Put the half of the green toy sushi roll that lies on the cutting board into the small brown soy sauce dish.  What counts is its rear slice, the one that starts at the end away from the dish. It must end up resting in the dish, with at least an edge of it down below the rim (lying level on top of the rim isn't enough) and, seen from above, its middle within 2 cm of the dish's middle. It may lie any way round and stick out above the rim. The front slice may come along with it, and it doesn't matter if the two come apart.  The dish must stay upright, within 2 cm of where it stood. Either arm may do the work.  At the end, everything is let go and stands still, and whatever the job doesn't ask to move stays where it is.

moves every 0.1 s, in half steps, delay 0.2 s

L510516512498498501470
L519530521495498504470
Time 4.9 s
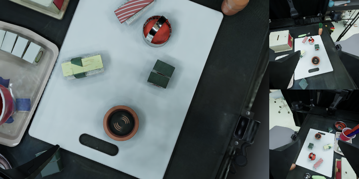C587 R506598286494564423400501509087 L491607233544561566583499445086

L536558541491494505486
L547576555489492506507
L551586562489492506500
L551588562488492508500
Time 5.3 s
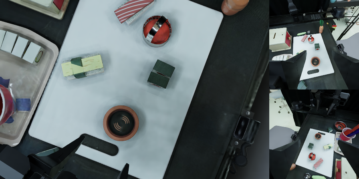C587 R506598286494564423400501509086 L496616239541566564585499447058

L548590560488492508500
L548592560488492508500
L545590557487492506500
L542590554489490506500
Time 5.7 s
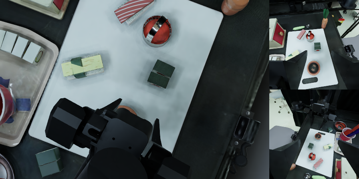C587 R506598286494564423400501509086 L506635250533573559588499452056

L535580544491492505500
L527572538491494505500
L517550526495496504500
L507534517497496503500
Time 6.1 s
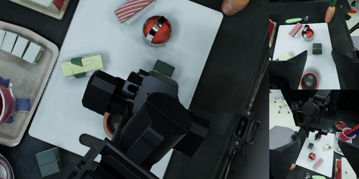C587 R506598286494564423400501509086 L513653260526579555590500457056

L502514508
hold
hold
hold
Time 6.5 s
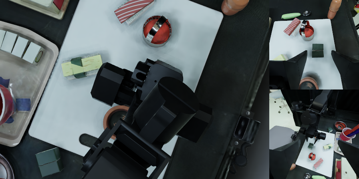C587 R506598286494564423400501509086 L515660262524581553591500459056

hold
L501510504
L501522510
L500536515
L500544515
L502546514
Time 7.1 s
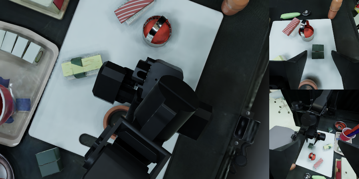C587 R506598286494564423400501509086 L515662264524581554591500459056

L502544514
L504532511
L502526506
L501512502
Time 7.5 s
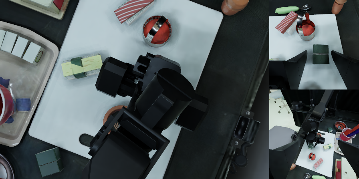C587 R506598286494564423400501509086 L515671266523581554591500460056

L498506501
hold
hold
L500500500500500500461
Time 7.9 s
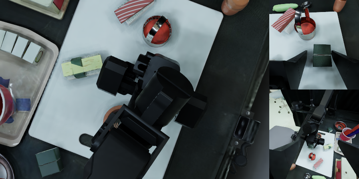C587 R506598286494564423400501509086 L515673267523581554591500460056

L500500500500500500461
L500500500500500500476
L500500500500500500485
L500500500500500500485
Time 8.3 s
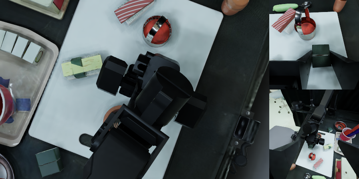C587 R506598286494564423400501509086 L515673267523581554591500460033

L500500500500500500485
L500486500
L500472500
L499446498
L499428498
L485436480485500507490
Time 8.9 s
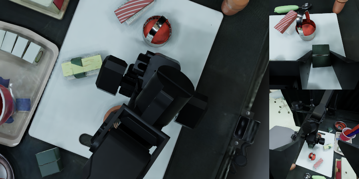C587 R506598286494564423400501509086 L515670267523581554591501460032

L469448462470500512490
L457474444461500516490
L452494440457500518490
L450506440458498520490
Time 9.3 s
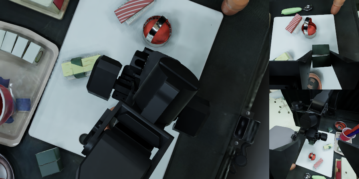C587 R506598286494564423400501509086 L511658262518589542591501459032

L452512440458500520490
L457518449463500516490
L463518455469500514490
L476516470478500509490
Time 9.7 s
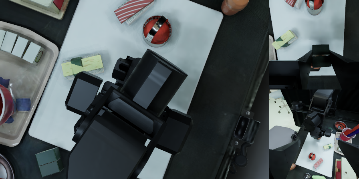C587 R506598286494564423400501509086 L501659250506599515592501460032

L486510481485500507490
L496504493494500502490
hold
hold
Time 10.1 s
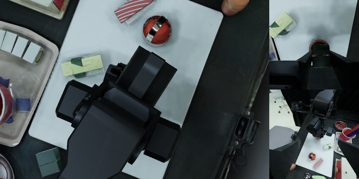C587 R506598286494564423400501509086 L497662245500600501592501460032

hold
hold
L499506496
L498518494
L499526496
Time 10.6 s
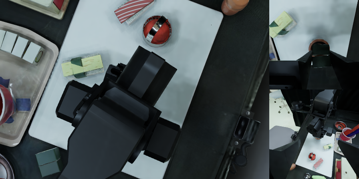C587 R506598286494564423400501509086 L497662245500600501592501460032

L499526498
L500522500
L500518500
L500508500
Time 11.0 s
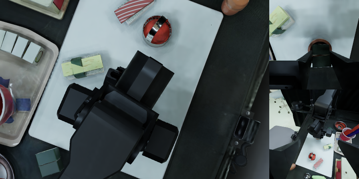C587 R506598286494564423400501509086 L497667244500600501592501460032

hold
hold
hold
L500500500498500501525
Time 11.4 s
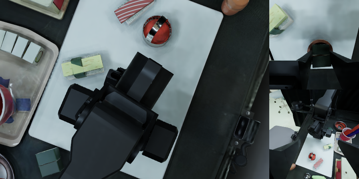C587 R506598286494564423400501509086 L497668244500600501592500460032

L500500500498500501525
L500500500500500500519
hold
hold
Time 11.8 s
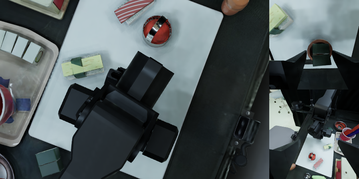C587 R506598286494564423400501509086 L497668244500600500592500460057

hold
hold
L499466498502500499500
L497430497504500499500
L491408486517500493500
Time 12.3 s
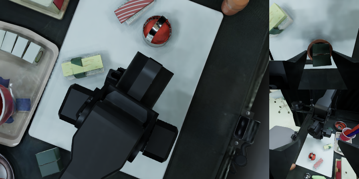C587 R506598286494564423400501509086 L497668244500600501592500460056

L484408476527500487500
L480434471528500489500
L477456467522500491500
L487482479510500497500
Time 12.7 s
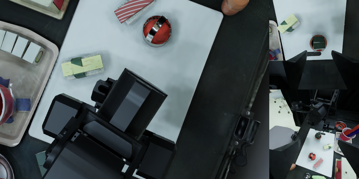C587 R506598286494564423400501509086 L495651241506599513591500459056

L496494493
hold
hold
hold
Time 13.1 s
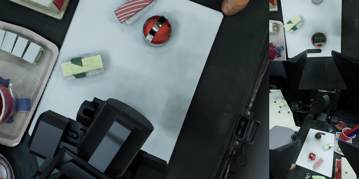C587 R506598286494564423400501509086 L492646237508598519591500459056

hold
hold
hold
hold
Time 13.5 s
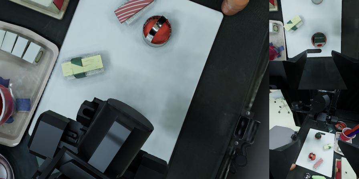C587 R506598286494564423400501509086 L492646237508598519591500459056

hold
hold
hold
hold
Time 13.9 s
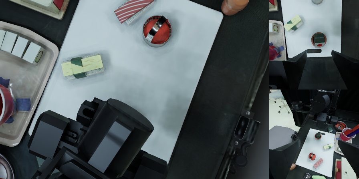C587 R506598286494564423400501509086 L492646237508598519591501459056

hold
hold
hold
hold
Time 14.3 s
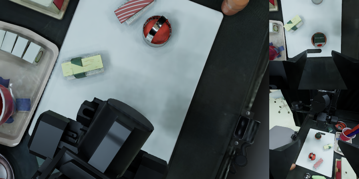C587 R506598286494564423400501509086 L492646237508598519591501459056

done
